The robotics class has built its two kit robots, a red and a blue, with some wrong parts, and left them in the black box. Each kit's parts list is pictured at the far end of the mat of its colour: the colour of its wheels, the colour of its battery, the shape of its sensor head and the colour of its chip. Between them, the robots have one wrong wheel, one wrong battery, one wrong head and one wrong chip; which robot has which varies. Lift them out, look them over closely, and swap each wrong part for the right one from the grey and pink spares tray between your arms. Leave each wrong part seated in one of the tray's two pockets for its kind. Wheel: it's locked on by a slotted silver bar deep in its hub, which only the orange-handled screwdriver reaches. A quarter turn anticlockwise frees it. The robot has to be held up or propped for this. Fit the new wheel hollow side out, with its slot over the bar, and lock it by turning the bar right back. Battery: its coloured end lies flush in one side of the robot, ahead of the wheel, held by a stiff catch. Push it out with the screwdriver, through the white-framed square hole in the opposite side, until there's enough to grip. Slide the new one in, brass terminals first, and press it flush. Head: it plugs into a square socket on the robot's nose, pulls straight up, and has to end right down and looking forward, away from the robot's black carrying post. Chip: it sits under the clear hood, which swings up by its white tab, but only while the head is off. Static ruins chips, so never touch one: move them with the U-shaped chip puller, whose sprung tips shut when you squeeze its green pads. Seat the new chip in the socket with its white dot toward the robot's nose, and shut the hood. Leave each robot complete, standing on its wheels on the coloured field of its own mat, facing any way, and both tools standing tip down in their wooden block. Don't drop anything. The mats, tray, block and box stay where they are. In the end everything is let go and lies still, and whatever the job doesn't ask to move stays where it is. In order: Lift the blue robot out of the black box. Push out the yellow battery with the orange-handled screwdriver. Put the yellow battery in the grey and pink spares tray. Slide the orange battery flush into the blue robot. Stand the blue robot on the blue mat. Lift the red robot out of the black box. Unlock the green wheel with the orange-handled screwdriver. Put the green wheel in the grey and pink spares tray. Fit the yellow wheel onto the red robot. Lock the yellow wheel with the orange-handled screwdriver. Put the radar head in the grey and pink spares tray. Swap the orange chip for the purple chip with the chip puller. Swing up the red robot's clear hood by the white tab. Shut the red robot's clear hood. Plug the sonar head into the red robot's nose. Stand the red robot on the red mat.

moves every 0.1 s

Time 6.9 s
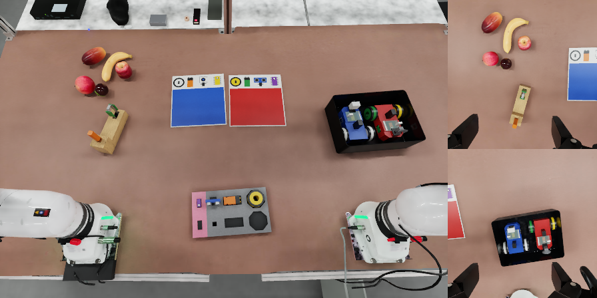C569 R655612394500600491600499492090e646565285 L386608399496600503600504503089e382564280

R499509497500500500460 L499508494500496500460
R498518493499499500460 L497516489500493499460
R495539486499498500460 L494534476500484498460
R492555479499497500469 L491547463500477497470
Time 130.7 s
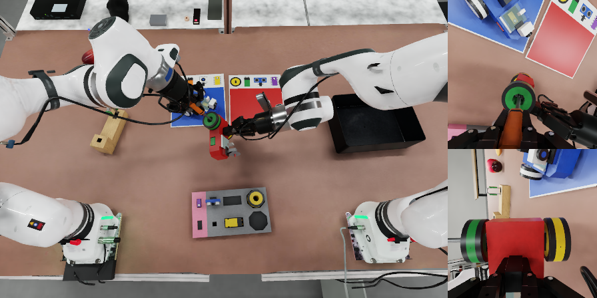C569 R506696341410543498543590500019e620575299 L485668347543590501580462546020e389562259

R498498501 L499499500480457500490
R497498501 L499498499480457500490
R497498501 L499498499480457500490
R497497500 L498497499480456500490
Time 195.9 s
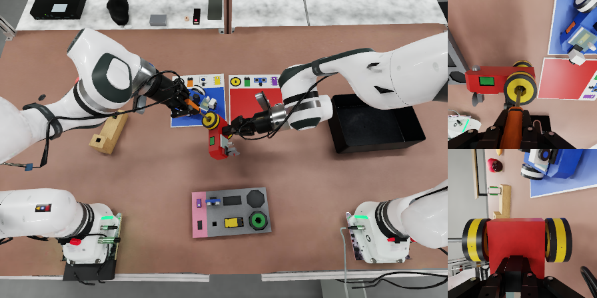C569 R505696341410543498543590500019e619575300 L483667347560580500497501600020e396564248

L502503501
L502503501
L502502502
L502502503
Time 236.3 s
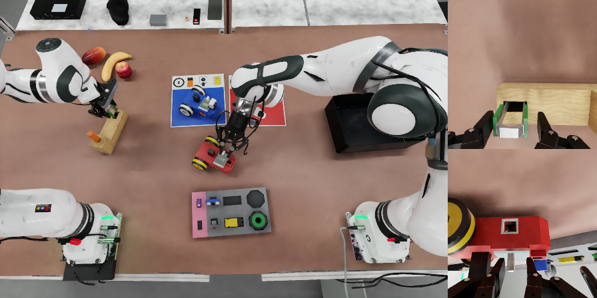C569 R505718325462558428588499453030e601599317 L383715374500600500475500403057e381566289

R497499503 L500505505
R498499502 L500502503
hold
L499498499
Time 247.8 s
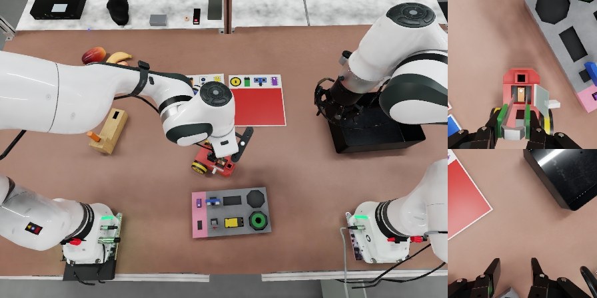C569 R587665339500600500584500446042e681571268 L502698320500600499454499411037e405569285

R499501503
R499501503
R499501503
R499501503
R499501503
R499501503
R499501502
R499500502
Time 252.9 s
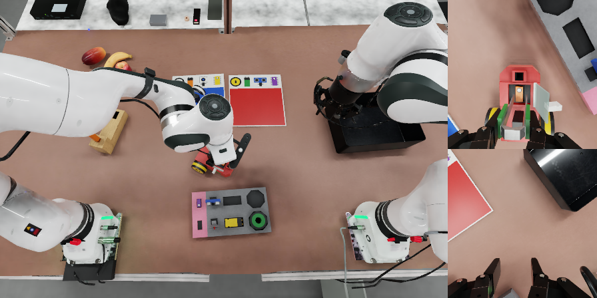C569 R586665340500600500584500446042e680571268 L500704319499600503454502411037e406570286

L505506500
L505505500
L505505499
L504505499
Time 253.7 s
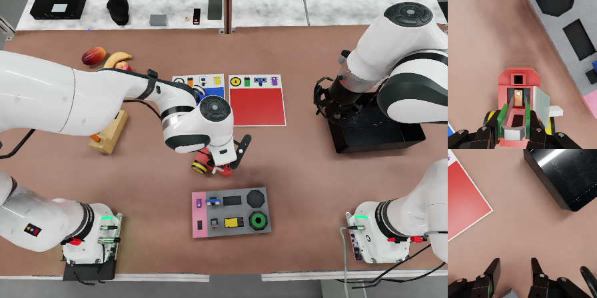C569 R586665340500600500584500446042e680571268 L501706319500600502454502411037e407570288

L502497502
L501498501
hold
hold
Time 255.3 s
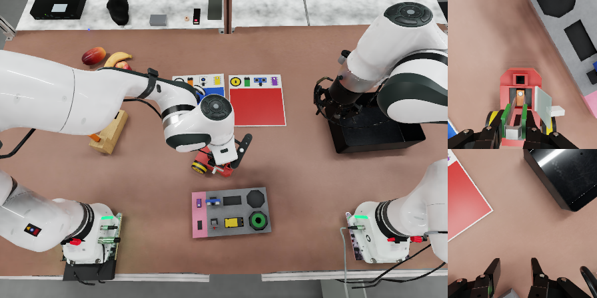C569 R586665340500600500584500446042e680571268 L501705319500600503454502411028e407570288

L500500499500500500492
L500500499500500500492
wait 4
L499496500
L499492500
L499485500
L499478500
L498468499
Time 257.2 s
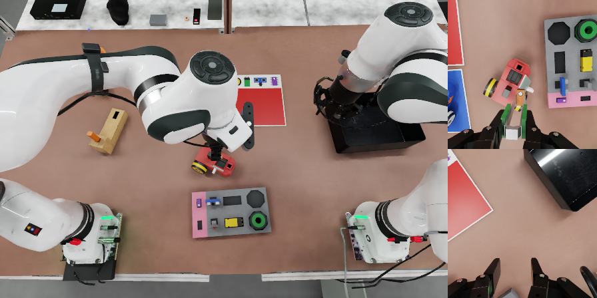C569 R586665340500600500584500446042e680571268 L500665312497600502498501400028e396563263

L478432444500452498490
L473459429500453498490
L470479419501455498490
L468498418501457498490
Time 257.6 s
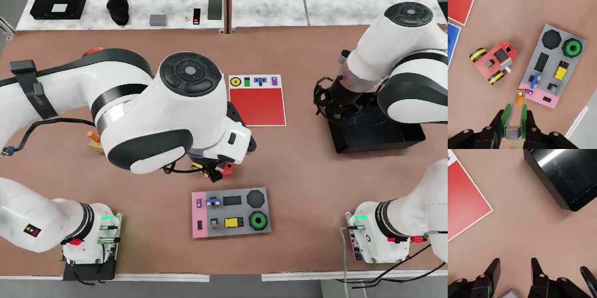C569 R586665340500600500584500446042e680571268 L495647292497600499544501410028e387564244

L466510422502458499490
L468536437503456499490
L472557450503453498490
L478577467503453498490
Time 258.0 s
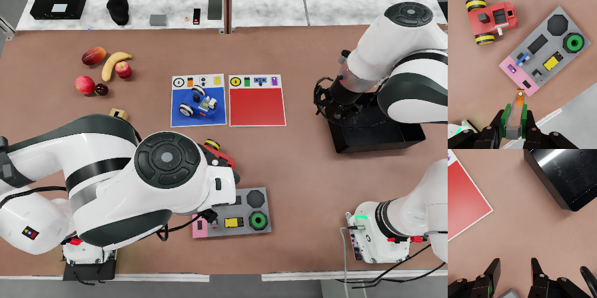C569 R586665340500600500584500446042e680571268 L486656266495600498580503440028e378570226

L484589480503453497490
L487591490503455497490
L490588495502456498490
L492575500502462498490
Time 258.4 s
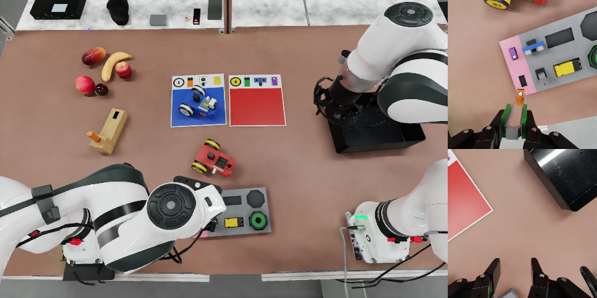C569 R586665340500600500584500446042e680571268 L482683258495600498598505479028e379574219

L495564502502468498490
L499551504501476497490
L501544504500482497490
L502536505499488497490
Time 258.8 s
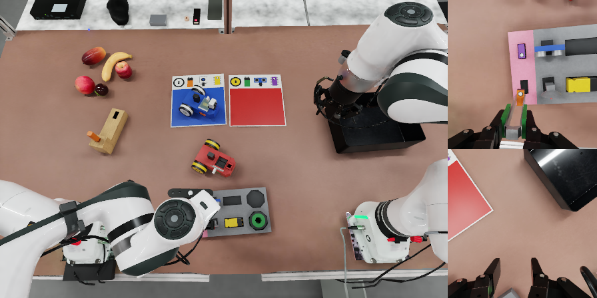C569 R586665340500600500584500446042e680571268 L481698257495600500600505500028e384576216

L502530506498492497490
L502520506498494498490
L502513506498495498490
L502507506498495498490
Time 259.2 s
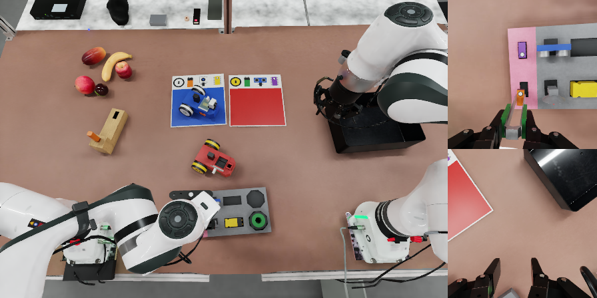C569 R586665340500600500584500446042e680571268 L480704257495600500600505502028e388575218

L503505507499495497490
L503504507499495497490
L503504507499495497490
L501504506499496498490
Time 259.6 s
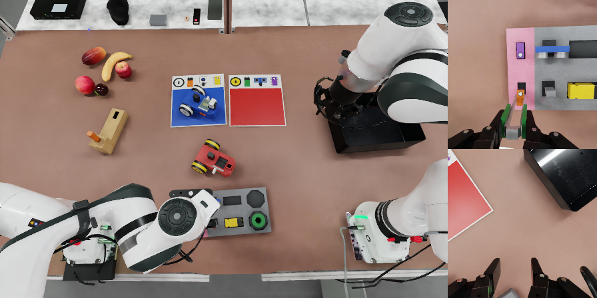C569 R586665340500600500584500446042e680571268 L481704257497600499600503505028e388575218

L499504505
L499502502
hold
hold
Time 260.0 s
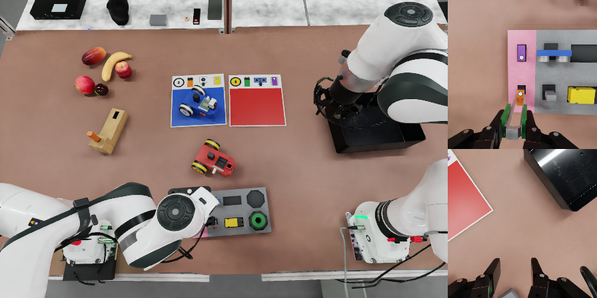C569 R586665340500600500584500446042e680571268 L481705258497600498600503507028e389575219

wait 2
L500503500499500500490
L499506502497499500490
L499509502
L499511502
L499509501
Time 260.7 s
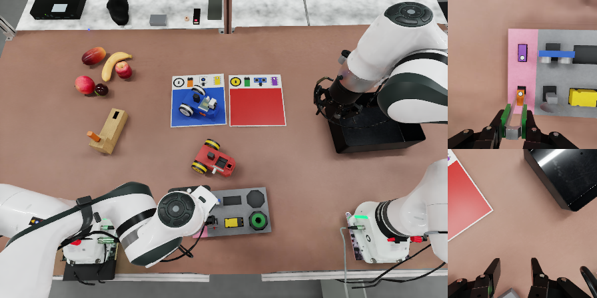C569 R586665340500600500584500446042e680571268 L481707259497600497600503509028e391574220

L500505500
L500502501
hold
hold
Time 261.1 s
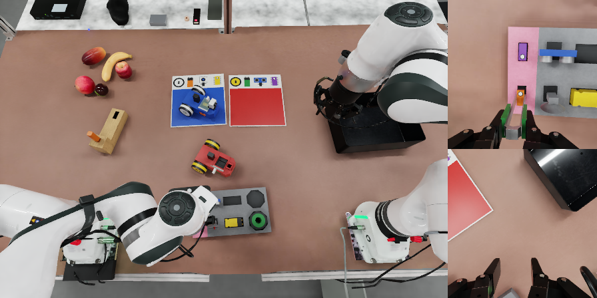C569 R586665340500600500584500446042e680571268 L481708258497600496600503509028e392574221

hold
hold
hold
hold
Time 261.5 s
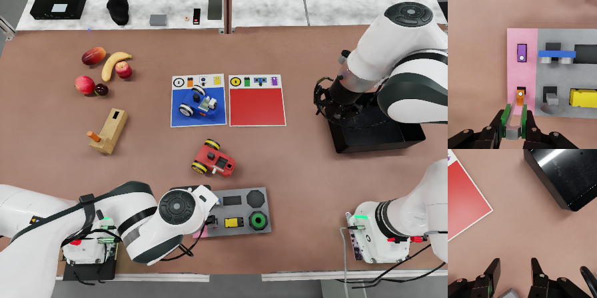C569 R586665340500600500584500446042e680571268 L481708259497600496600503508028e392574221

hold
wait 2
L500502499
L500503500
L500503500
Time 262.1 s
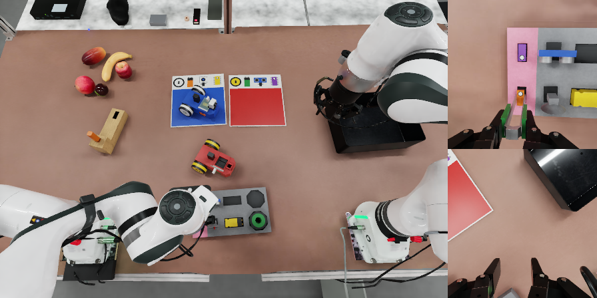C569 R586665340500600500584500446042e680571268 L481708259497600496600503508028e392574221

L500503500
L501502500
L501502500
L501502501
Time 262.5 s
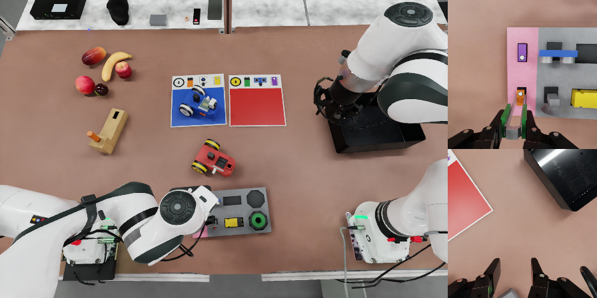C569 R586665340500600500584500446042e680571268 L481709259497600496600503508028e393574222

L500502501
L500502500
L500503500
L500503500
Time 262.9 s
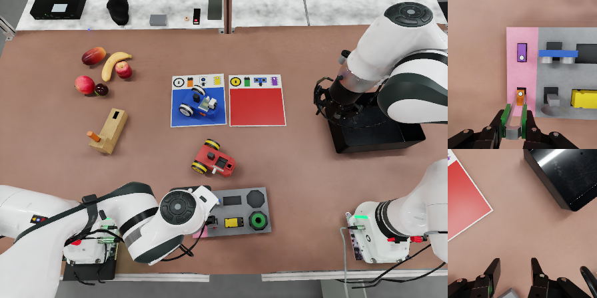C569 R586665340500600500584500446042e680571268 L481710259497600496600503508028e393574222

L500504500
L500503500
L500502500
hold
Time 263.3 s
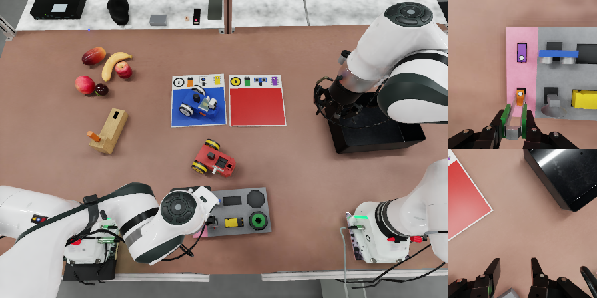C569 R586665340500600500584500446042e680571268 L481710259497600496600503508028e394574222

hold
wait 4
L500501500500500500514
L500501500500500500508
L500501500500500500508
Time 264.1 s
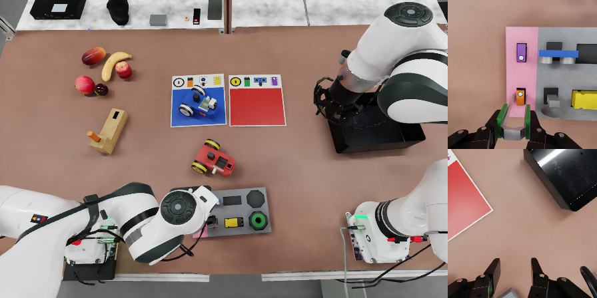C569 R586665340500600500584500446042e680571268 L481710259497600496600503508037e394573222

hold
hold
hold
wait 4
L500490501
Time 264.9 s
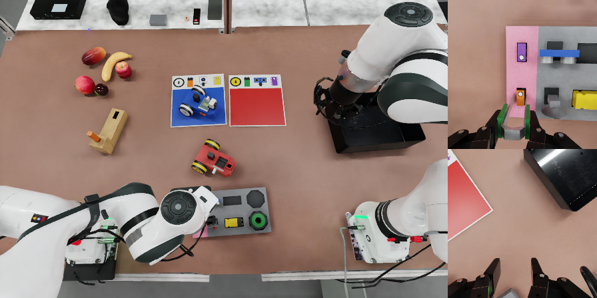C569 R586665340500600500584500446042e680571268 L481711259497600495600503508036e394573223

L500482501
L500470501
L498462501
L497449509503502501500
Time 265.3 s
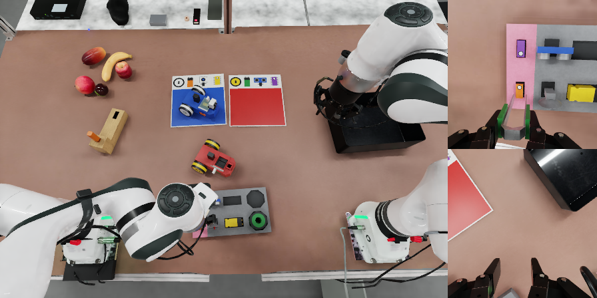C569 R586665340500600500584500446042e680571268 L482706258499600491600502509036e391572224

L497438516506502502500
L496435529507502502500
L495436538508502502500
L492466546508501502500
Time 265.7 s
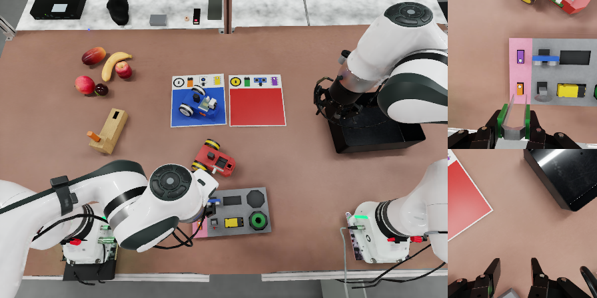C569 R586665340500600500584500446042e680571268 L482688265499600492600502508036e384573221

L490495550507501502500
L489523542506501503500
L490539535505501503500
L493544522503502503500
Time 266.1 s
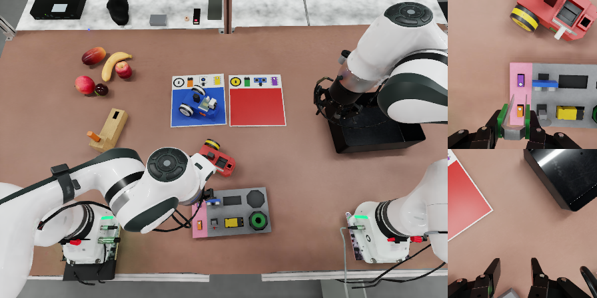C569 R586665340500600500584500446042e680571268 L480692277499600497600501508036e388573222

L496543512502502503500
L499534505501502502500
L500527502
L500516502
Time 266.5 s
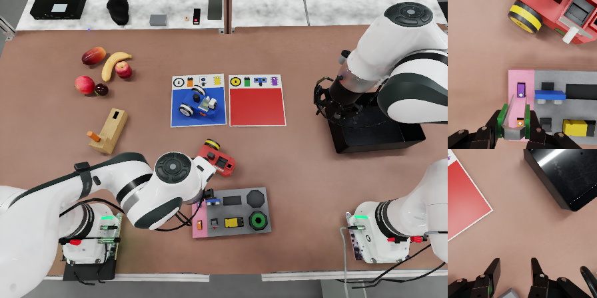C569 R586665340500600500584500446042e680571268 L480703278498600497600502508036e394570228

L500508502
L499503503
L499501504502501502500
L499501504502501502500
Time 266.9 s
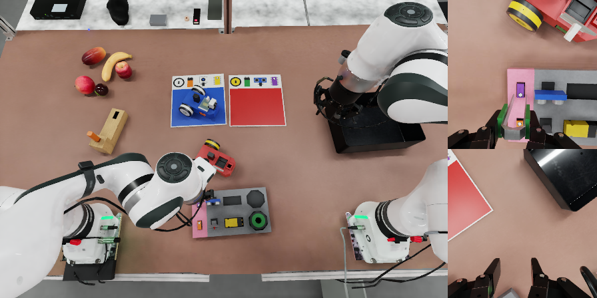C569 R586665340500600500584500446042e680571268 L480704278498600496600502507036e395570230

L499501504502501502500
L500500503
hold
L502499499
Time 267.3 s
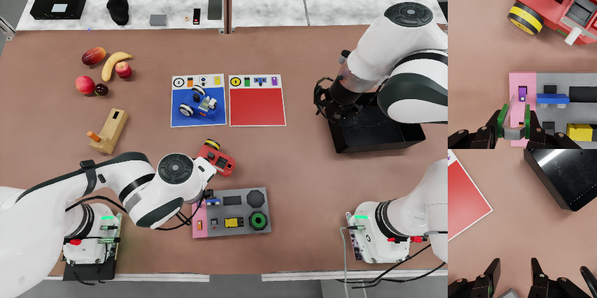C569 R586665340500600500584500446042e680571268 L479705279497600498600503506036e396570230

L502499499
L502499498
hold
hold
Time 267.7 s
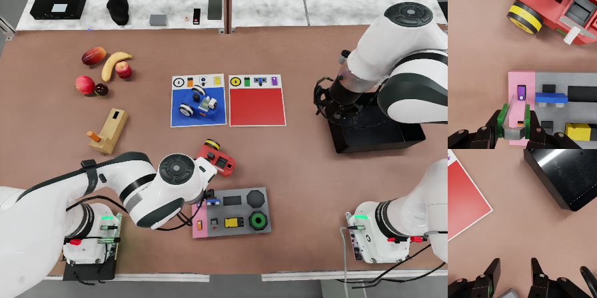C569 R586665340500600500584500446042e680571268 L480704279497600498600503507036e396570231

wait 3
L500504501
L500507501
L500510501
L500511500
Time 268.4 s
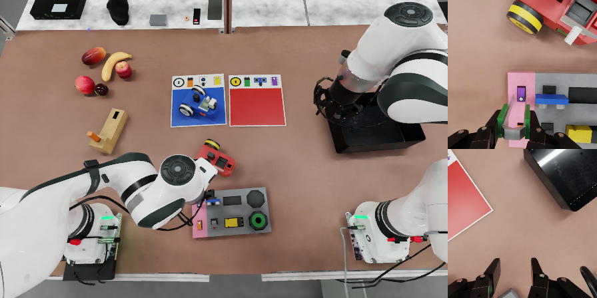C569 R586665340500600500584500446042e680571268 L480706279497600498600504507036e397570232

L500509500
L500506500
L499503500
hold
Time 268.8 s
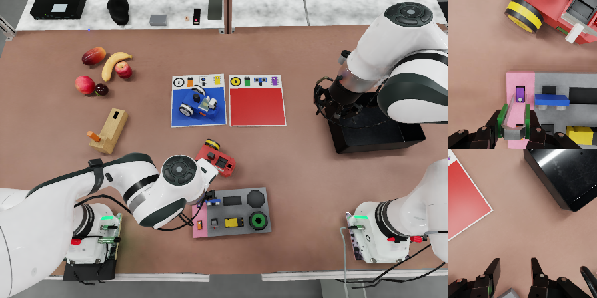C569 R586665340500600500584500446042e680571268 L480708279497600497600504507036e399569234

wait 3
L499501501
L498501501
L498501501
L498501500
L498501500
hold
hold
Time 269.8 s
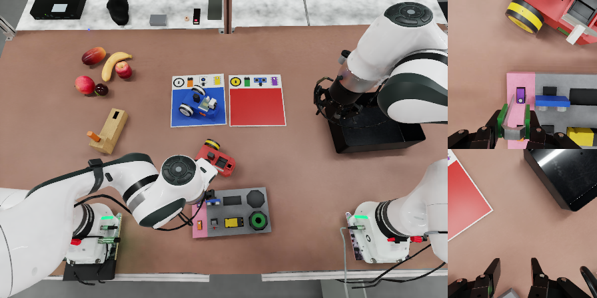C569 R586665340500600500584500446042e680571268 L480708279497600498600504507036e399569234

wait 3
L500501500
L500502500
L500502500
L500503499
L500503499
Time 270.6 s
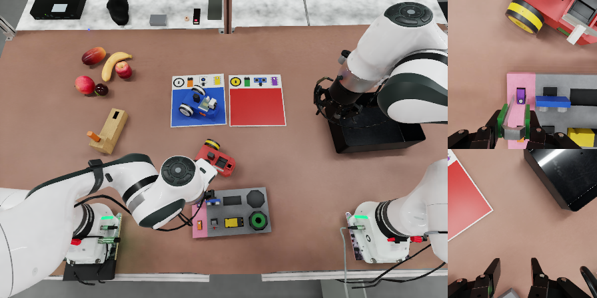C569 R586665340500600500584500446042e680571268 L480708279497600498600503507036e399569234

L500503500
L500503500
L501503501
L501504501
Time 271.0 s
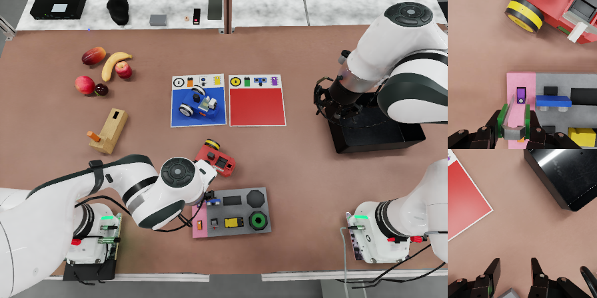C569 R586665340500600500584500446042e680571268 L480709279497600498600503506036e399569234

L501504501
L501505502
L500505502
L500504502
